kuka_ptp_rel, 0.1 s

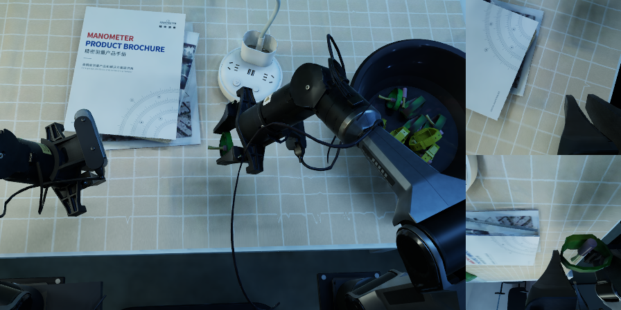R joints 25 96 -65 37 59 91, 257 -50 132, -9 53 -84, -99 -9 4, 51. L joints -20 68 -41 -23 54 66, 203 164 133, 15 -40 -90, -94 -33 -1, 19. Camera 5 -1 851, 31 -8 -95, -1 -100 9

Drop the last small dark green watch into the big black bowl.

R: PTP_REL {A1 -4.96, A2 -1.65, A3 1.38, A4 0.27, A5 0.84, A6 -1.56}
R: GRIP(40.4)
L: PTP_REL {A1 -0.05, A2 -0.06, A3 0.07, A4 -0.02, A5 0.02, A6 -0.05}
